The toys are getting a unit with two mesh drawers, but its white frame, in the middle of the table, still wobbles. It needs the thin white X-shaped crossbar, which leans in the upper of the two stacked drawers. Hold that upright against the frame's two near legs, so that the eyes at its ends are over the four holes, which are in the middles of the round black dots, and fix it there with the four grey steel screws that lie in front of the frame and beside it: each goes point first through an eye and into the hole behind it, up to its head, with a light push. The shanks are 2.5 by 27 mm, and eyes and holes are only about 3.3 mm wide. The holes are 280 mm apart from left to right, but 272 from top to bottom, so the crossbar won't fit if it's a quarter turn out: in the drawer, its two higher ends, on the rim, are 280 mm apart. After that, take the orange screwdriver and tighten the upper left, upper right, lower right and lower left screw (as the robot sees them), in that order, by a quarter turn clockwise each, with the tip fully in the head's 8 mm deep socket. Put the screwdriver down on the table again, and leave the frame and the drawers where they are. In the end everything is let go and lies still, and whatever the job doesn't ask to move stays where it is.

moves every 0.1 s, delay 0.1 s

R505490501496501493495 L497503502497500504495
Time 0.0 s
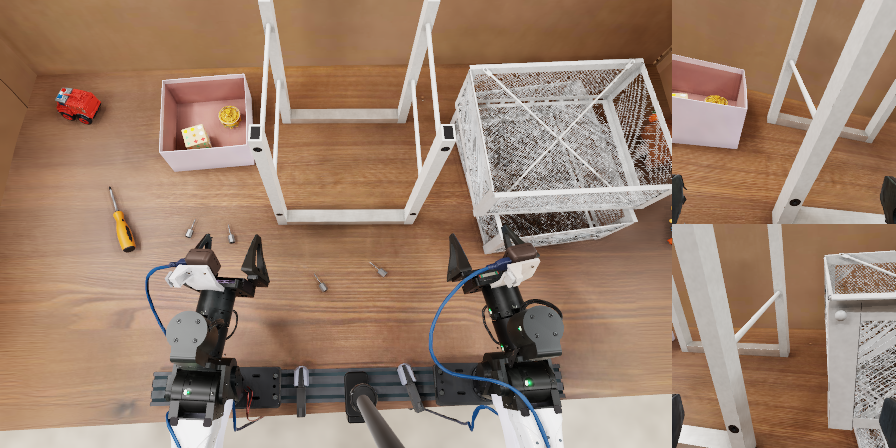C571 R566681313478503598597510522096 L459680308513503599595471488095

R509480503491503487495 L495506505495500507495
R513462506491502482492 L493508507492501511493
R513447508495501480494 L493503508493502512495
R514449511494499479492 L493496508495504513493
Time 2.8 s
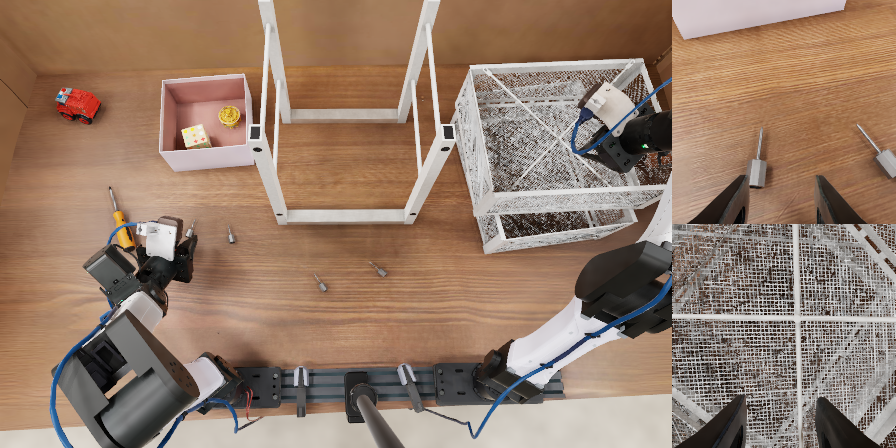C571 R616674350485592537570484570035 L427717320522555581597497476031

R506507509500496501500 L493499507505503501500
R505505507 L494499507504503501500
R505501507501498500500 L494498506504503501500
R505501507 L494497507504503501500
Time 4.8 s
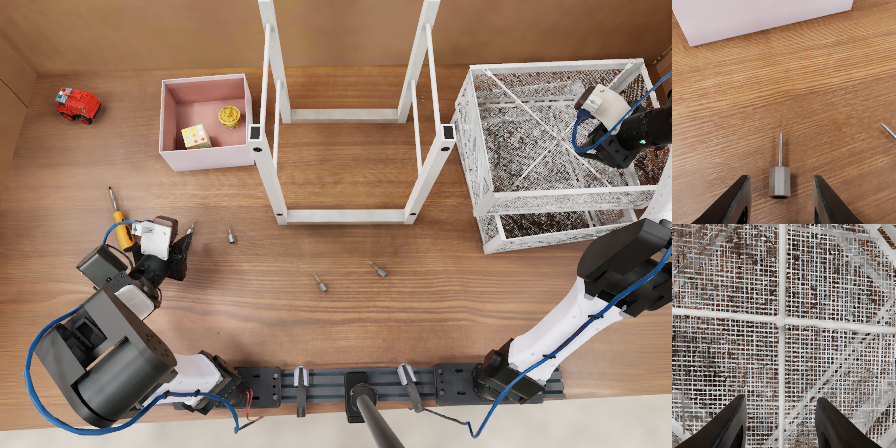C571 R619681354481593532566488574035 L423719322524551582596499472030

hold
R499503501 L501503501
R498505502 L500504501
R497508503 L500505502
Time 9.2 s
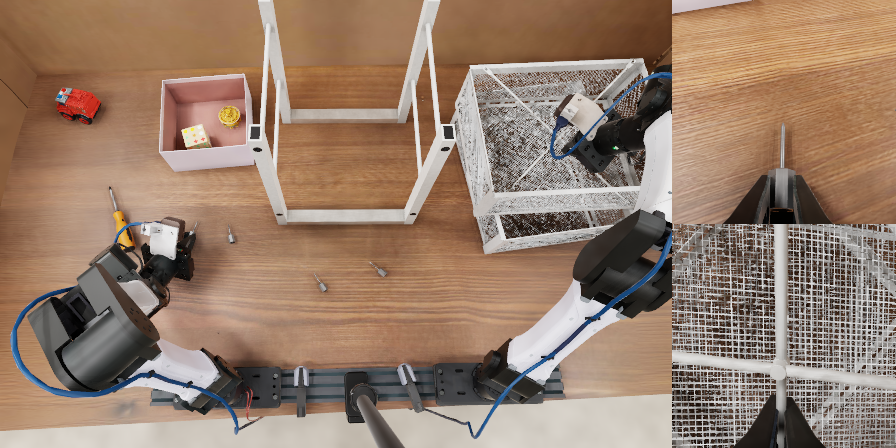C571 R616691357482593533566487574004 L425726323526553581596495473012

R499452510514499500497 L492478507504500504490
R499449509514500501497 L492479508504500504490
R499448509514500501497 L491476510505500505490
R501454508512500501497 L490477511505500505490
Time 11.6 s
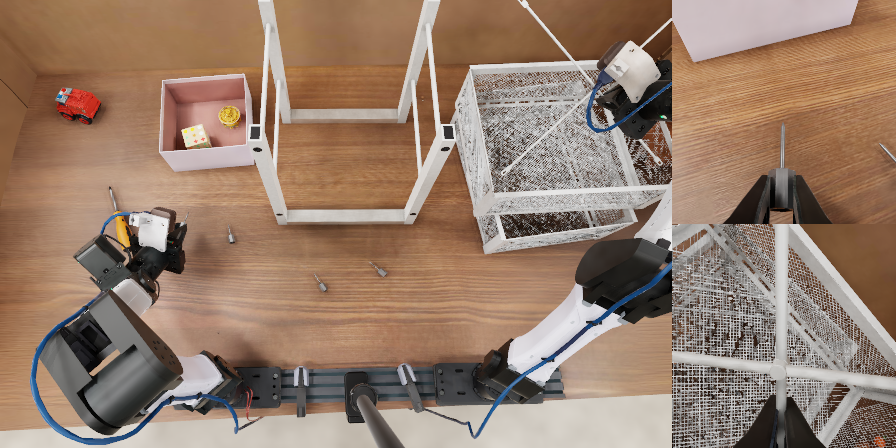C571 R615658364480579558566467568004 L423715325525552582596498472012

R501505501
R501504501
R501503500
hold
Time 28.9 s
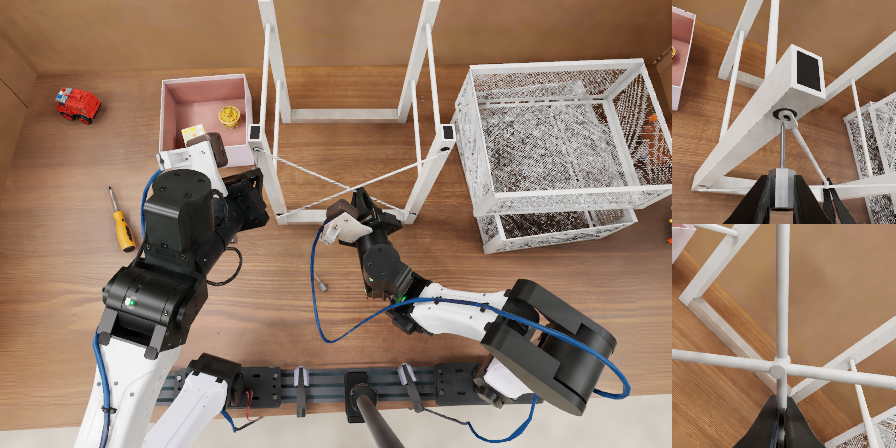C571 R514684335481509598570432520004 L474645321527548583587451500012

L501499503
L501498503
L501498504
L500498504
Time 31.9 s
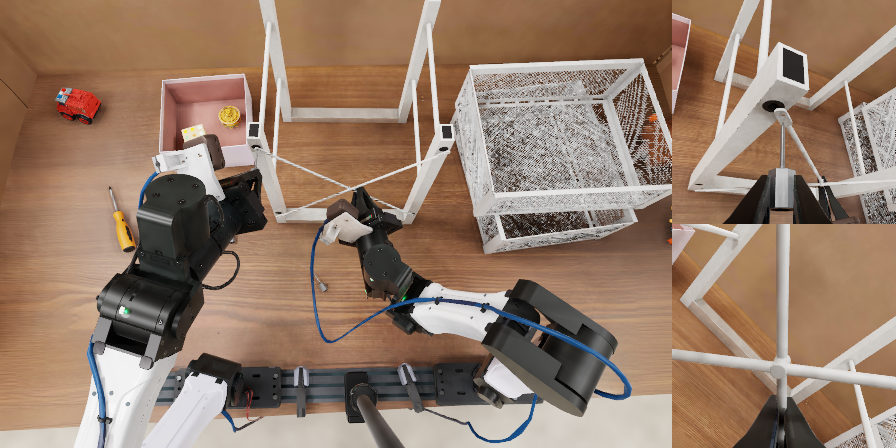C571 R514684335481508598571432519004 L474642319528546584587450498012

L501504500
L500502498
L500502498
L500502498
L500502498
L500502498
L500502498
L500502498
L500502498
L500502498
L499503499
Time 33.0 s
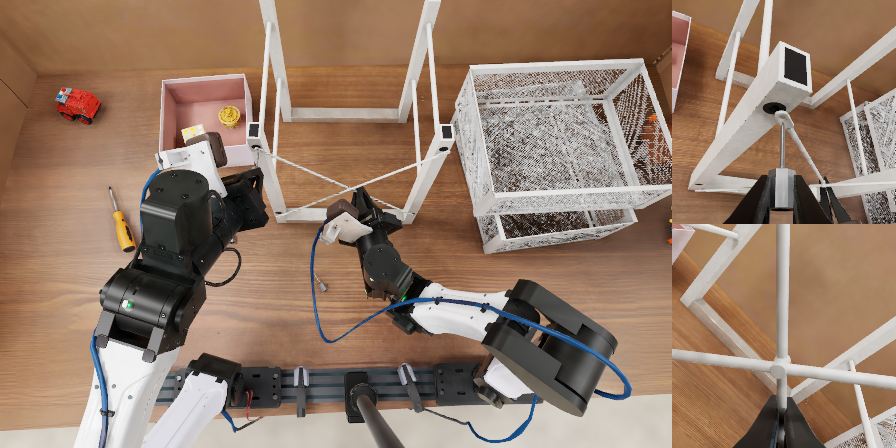C571 R514684335481508598571432519004 L475643320528547584587451499012

L499503500
L500504500
L500504500
L500504500
L500504500
L500504500
L500504500
L500503500
L499502500
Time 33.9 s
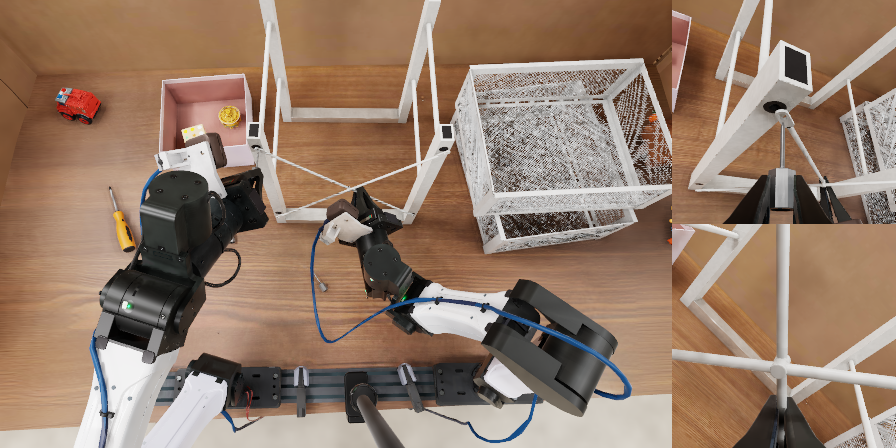C571 R514684335481508598571432519004 L475643320528547584587451499012

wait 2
R499501500500500499497 L499502500
R499501501 L497504499499499501490
R498502501500501498497 L497503499
R498502501 L498500500
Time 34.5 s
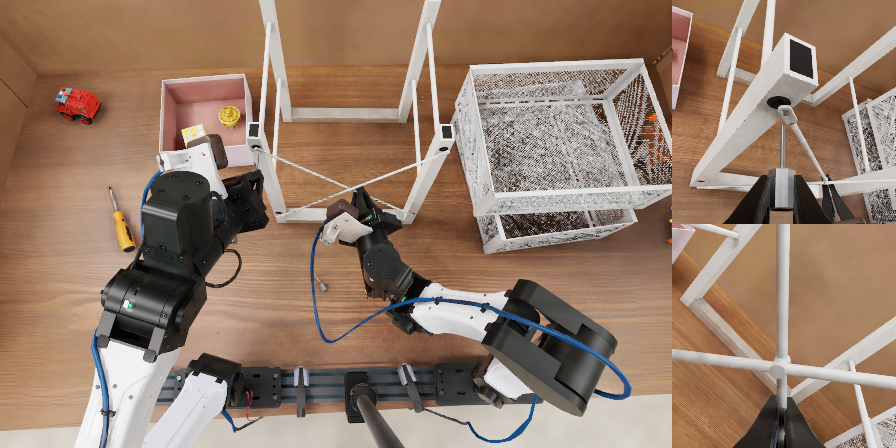C571 R514684335481509598570431519004 L475645320528548583587451499012

R498500501 L498499500
L498498500
R500498501 L498498500
R500498501 L498498500
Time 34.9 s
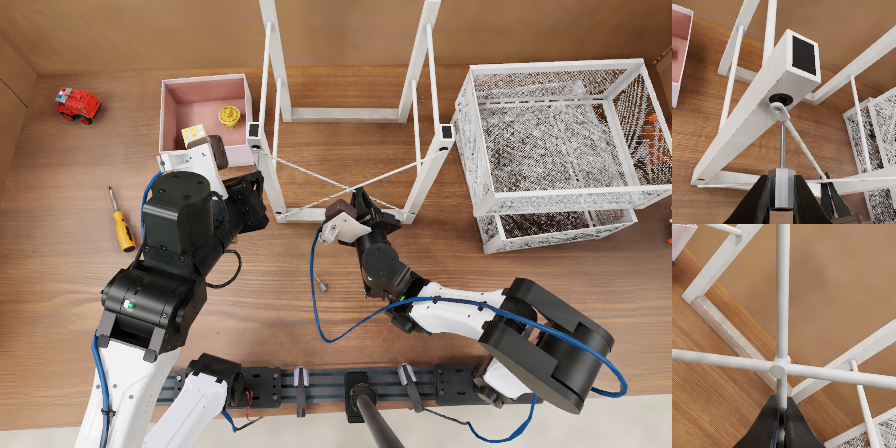C571 R513685335481509598569431520004 L475645320528549583587451500012

R500498501 L498498500
R500498501 L498498500
L499498500
hold
hold
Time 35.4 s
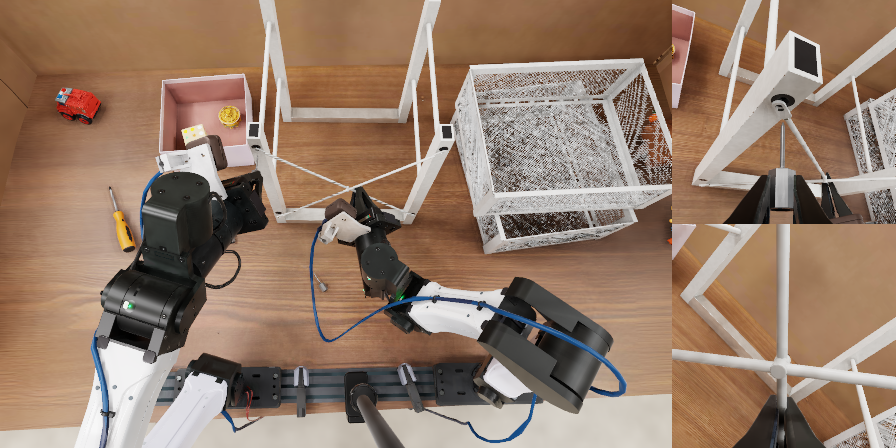C571 R513685335482509598570431519004 L474645320527548583587451500012

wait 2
L499498501
R500498500 L499498501
R499498500 L499498502
R499497500 L501498503
R500498500 L502498503
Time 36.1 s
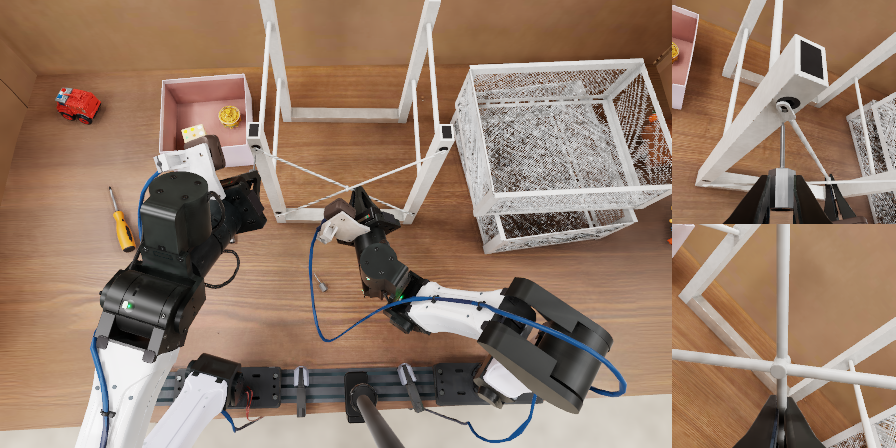C571 R513684335483509598569430519004 L473645320526549583588452501012

L502498504
L502498504
L502497503
L503496502
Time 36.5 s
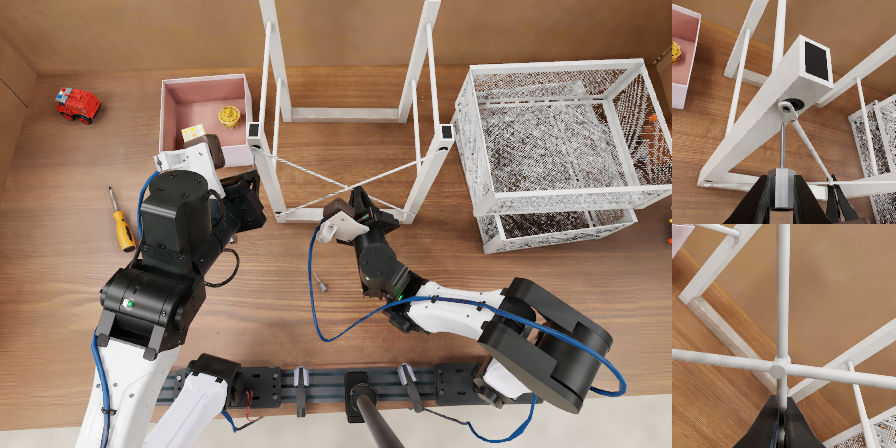C571 R513684335483509598569430519004 L473645320526549583588452501012

L503496502
L503496502
L502495502
L502495501
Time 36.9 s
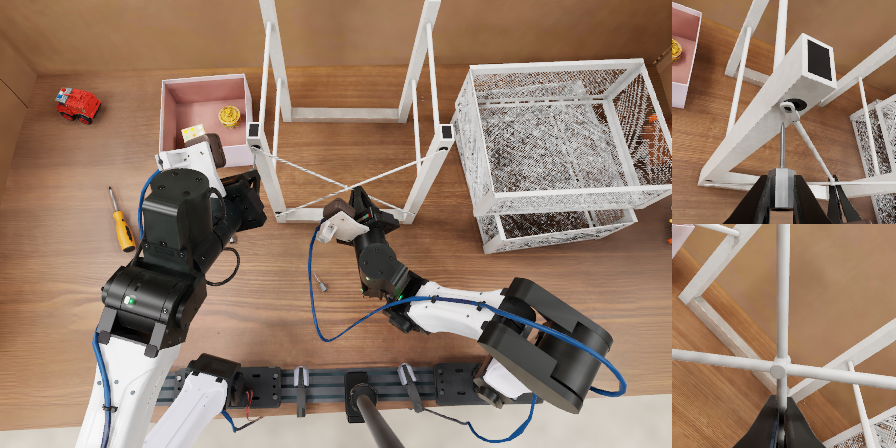C571 R513684335483509598569430519004 L473646321526550583588452501012

L501495500
L501497500
L501498500
hold
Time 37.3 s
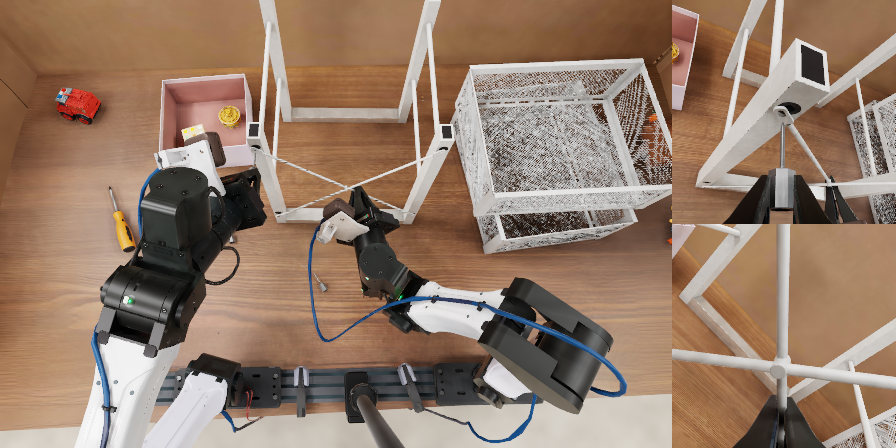C571 R513684335482509598569430519004 L473645321526549583588452501012

hold
hold
hold
hold
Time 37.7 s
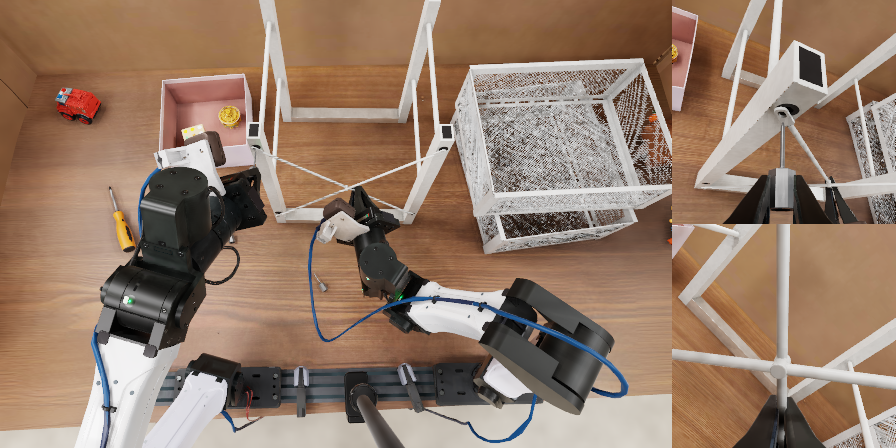C571 R513684335482509598569430519004 L473645321526549583588452500012

hold
L498499500500503499490
L497498500500505498490
L499499500500505498490
L503499499500505499490
L504500499500503499490
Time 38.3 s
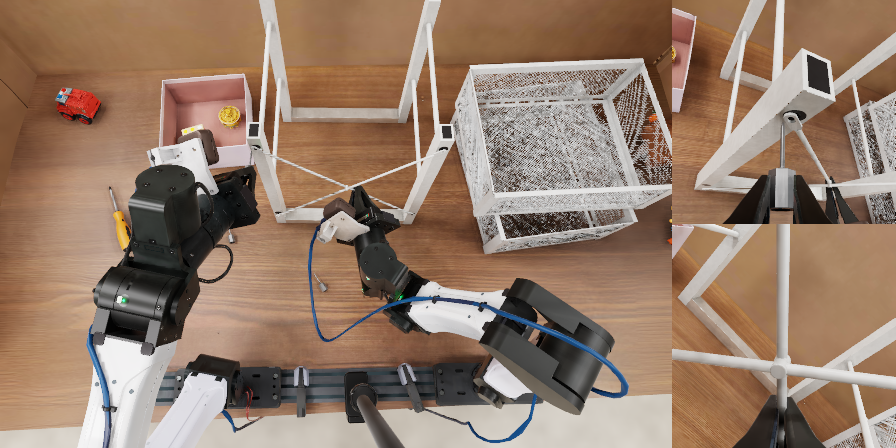C571 R513684335483509598569430519004 L472644321528548583587450499012

hold
hold
hold
hold
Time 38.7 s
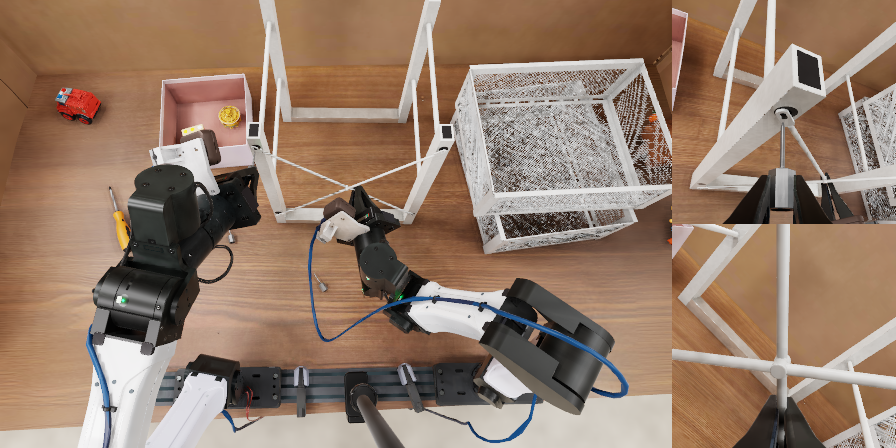C571 R513684335483509598569430519004 L473644321531548582586450497012

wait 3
L499500501
L499501502
L500500502
L501500503
L501500503
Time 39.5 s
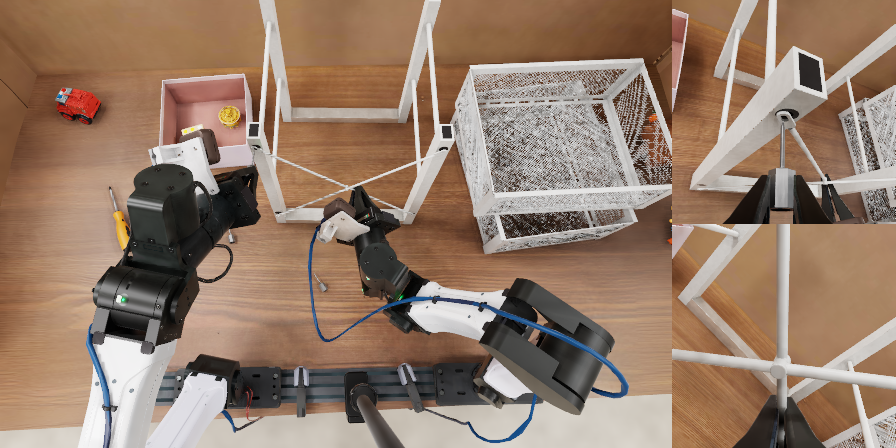C571 R513684335483509598569430519004 L473644321531548582586450497012

L501500503
L501499502
L501499503
L502500503
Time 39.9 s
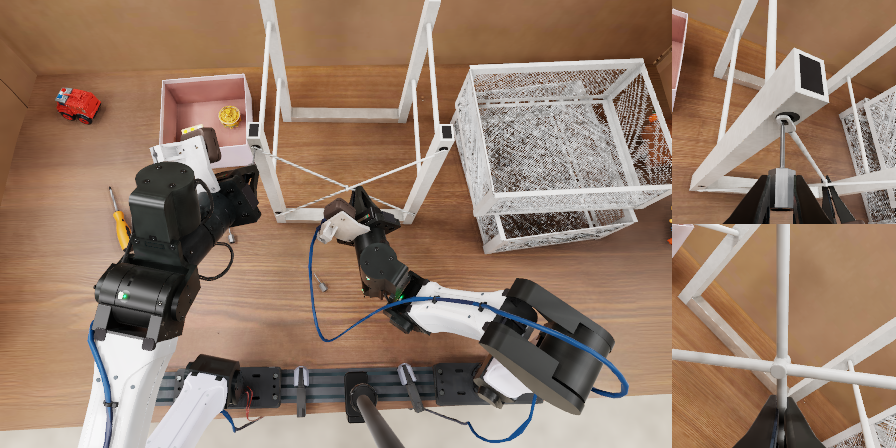C571 R513684335483509598569430519004 L473644322531548582586450497012

L502500504501501500490
L502499503
L502501503
L501502503
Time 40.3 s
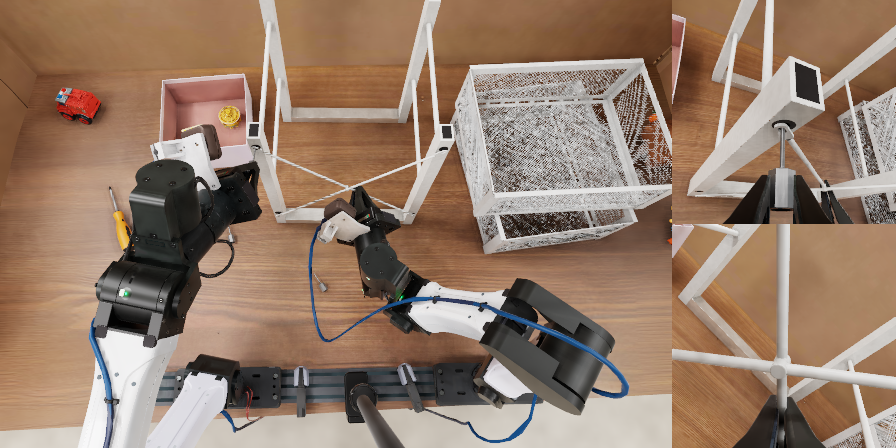C571 R513684335483509598569431519004 L473644323531547583586449496012

L501502502
L501501501
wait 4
L501501502500499500490
L501501503499498500490
L501501503499497500490
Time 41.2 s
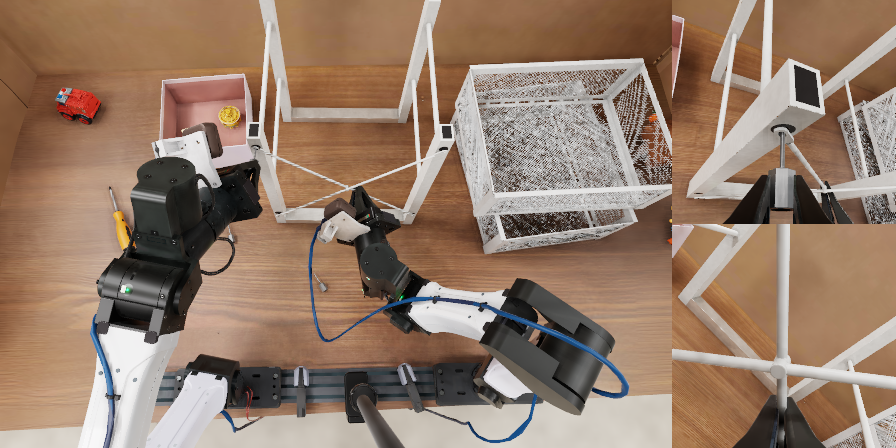C571 R513684335483509598570431519004 L473644324532547583586450496012

L500501503499496500490
L501501505499497499490
L500501507499497499490
L500501506
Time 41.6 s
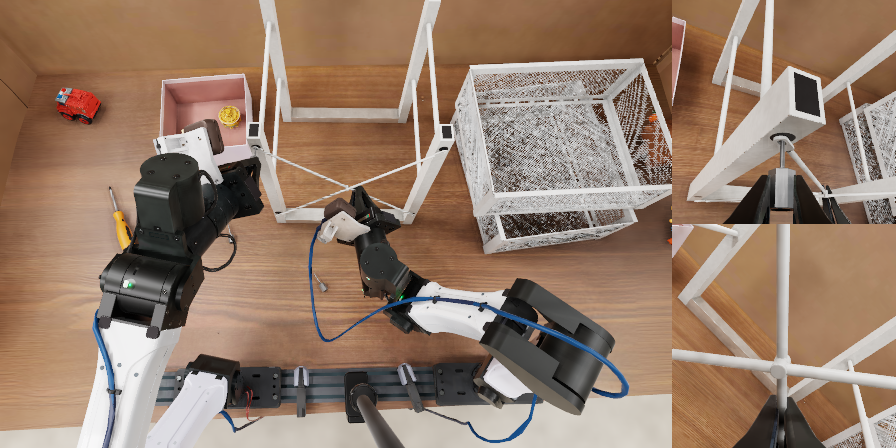C571 R513684335483509598570431519004 L473644325531547583587450496012

L500501507
L501501508
L501501508
L500501505
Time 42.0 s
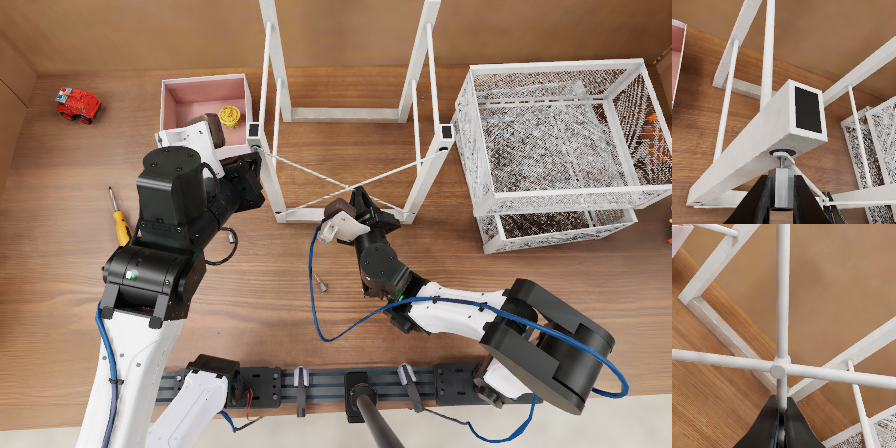C571 R513684335483509598570431519004 L473644327530547583587450497012

L500501504
L500501503
L500501504
L500501503
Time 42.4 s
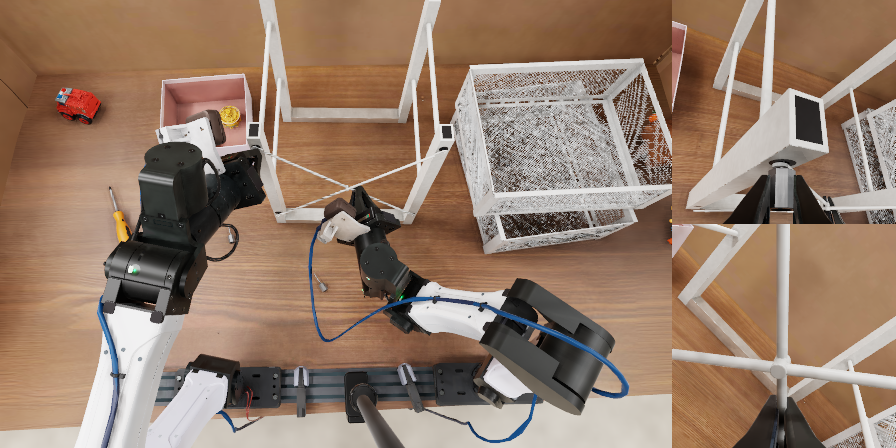C571 R513684335483509598570431519004 L474644328529547583587450497012

L500501502
L500501502
L500501502
L500501502
L500500500500500500490
L500500500
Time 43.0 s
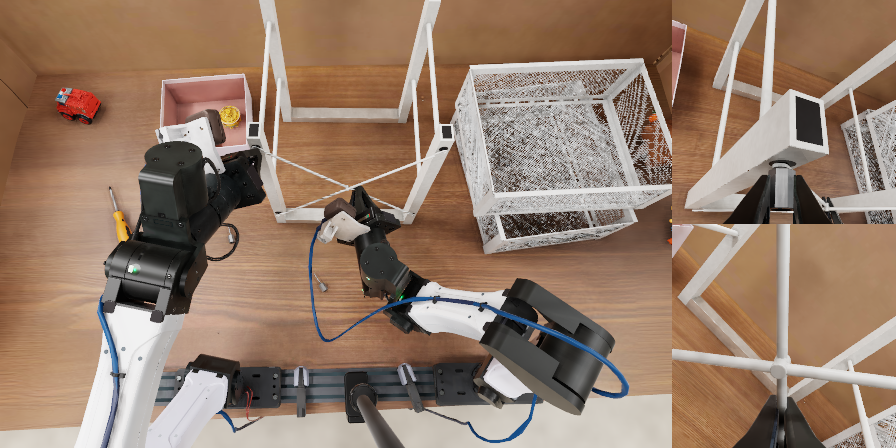C571 R513684335483509598570431519004 L474644329529547583586450498012

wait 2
L500501500500500500520
L500501500500500500520
L500501500500500500515
L499500498
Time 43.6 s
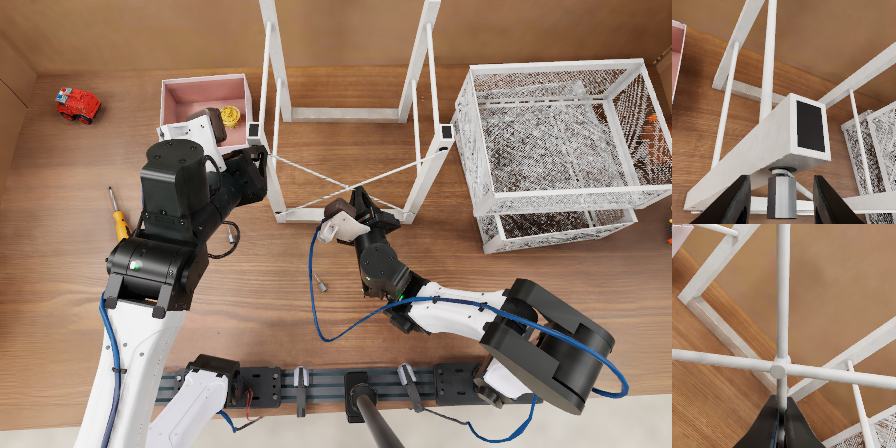C571 R513684335483509598570431519004 L474644329529547583586450498031

L499499497
L500499497
L500499491
L499499484
L499501478
L501507474
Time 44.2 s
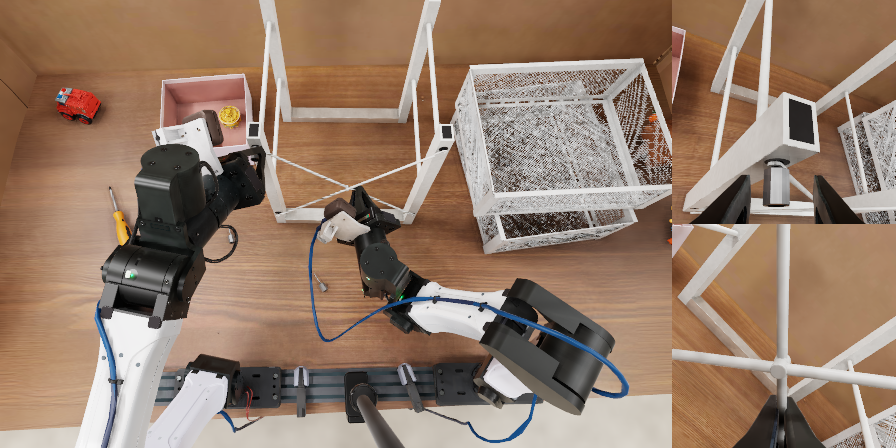C571 R513684335483509598569431519004 L473642327530545584586449497031

L497526478495498503500
L491542484493495506500
L487550488491493507500
L485551494492492509500
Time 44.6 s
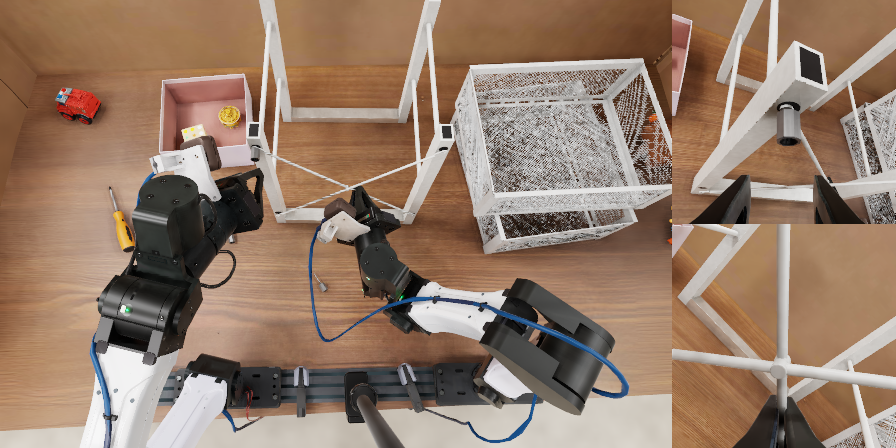C571 R513684335483509598569431519004 L472646320528546584587451498031

L484550497493492509500
L483550499493492510500
L487537499495494508500
L487537500495494509500
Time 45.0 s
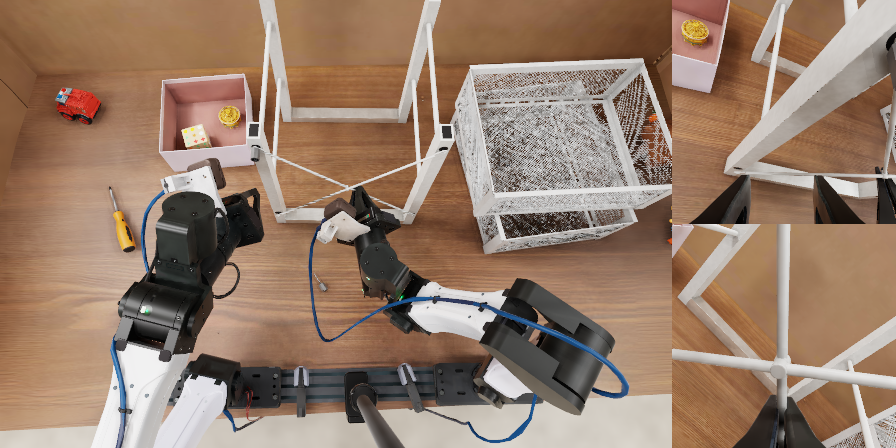C571 R513684335483509598569431519004 L468661319518554582590457508031

L485540500496494509500
L483549499494493511500
L486538498494495509500
L485537498495495510500
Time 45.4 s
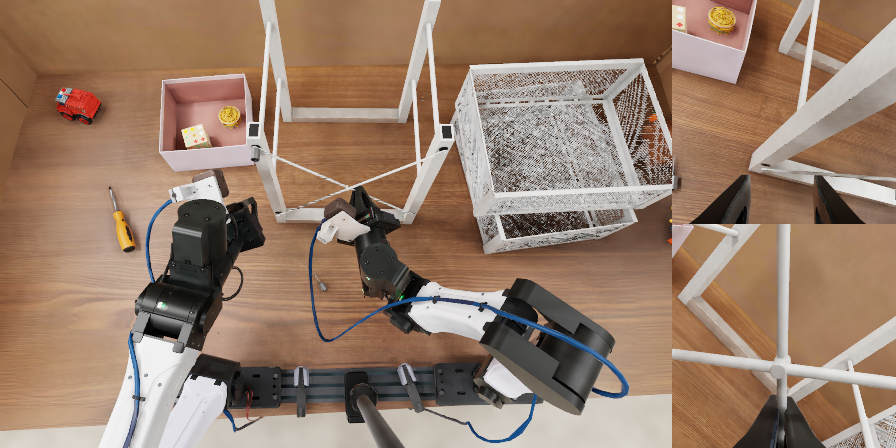C571 R513684335483509598569430519004 L465670319511557582592462514031

L484541499495494511500
L481552497492493512500
L484540497493495510500
L484540497493495510500
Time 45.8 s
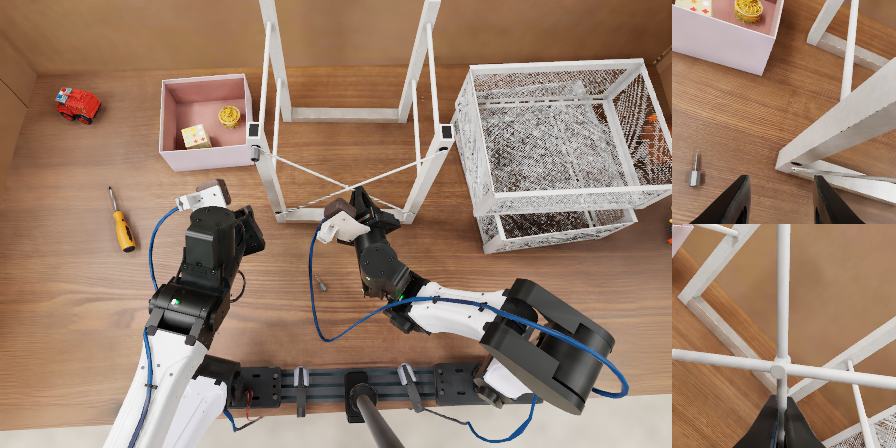C571 R513684335483509598569430519004 L462680320503560580593469520031

L483543498494495511500
L481552497492494512500
L483541495492495511500
L482540494492494511500
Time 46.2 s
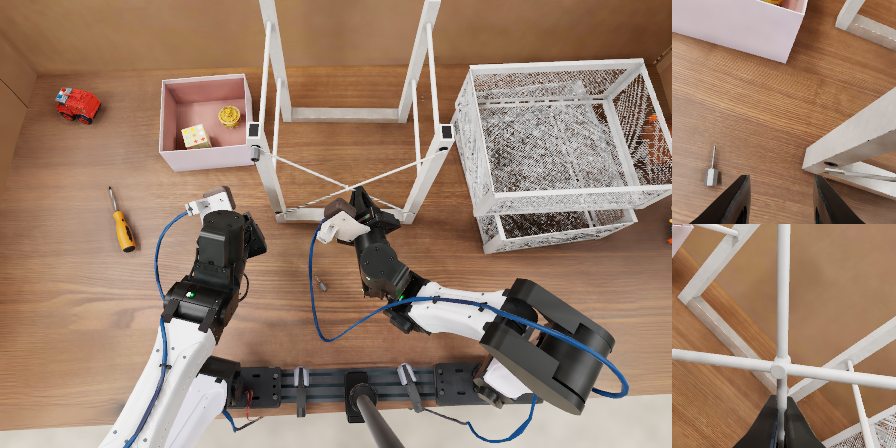C571 R513684335483509598569430519004 L459691321496562578594476524031

L480541495494494511500
L479549493492494512500
L481542490491495511500
L483535491493496510500
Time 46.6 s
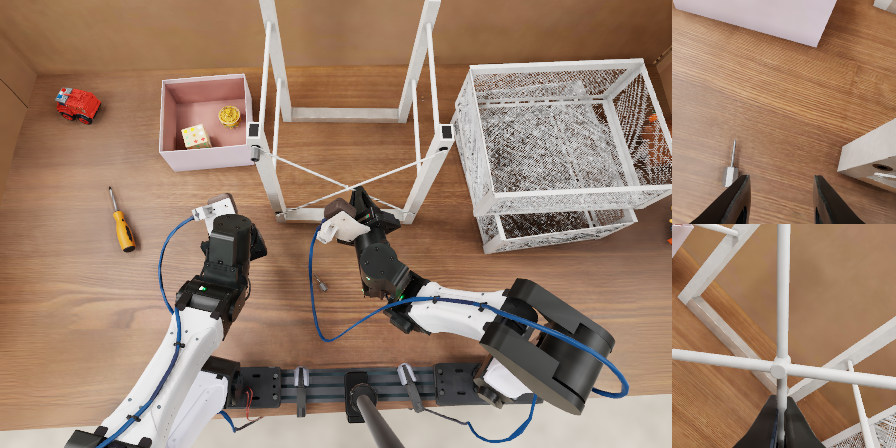C571 R513684335483509598569430519004 L455704321486565574594486530031

L484530492495496508500
L484530490494496508500
L486528489493497507500
L487524490494497507500
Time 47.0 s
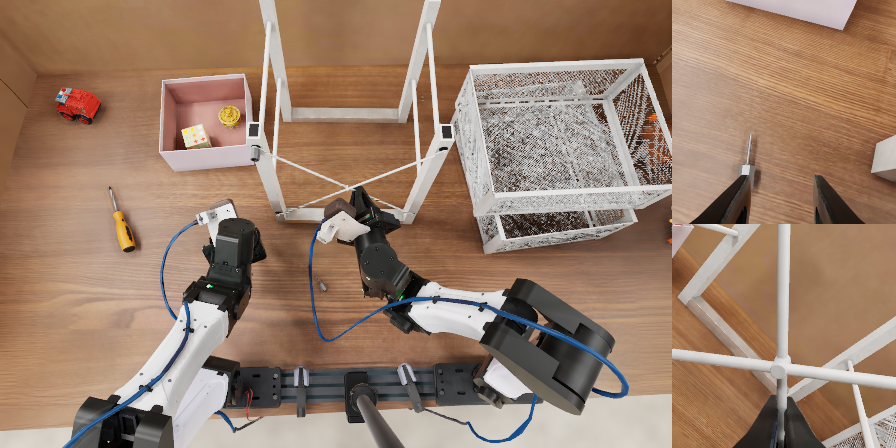C571 R513684335483509598569430519004 L453710321482566573594490532031

L488522491495498506500
L489521490495498506500
L490520490495498506500
L490519490495498505500
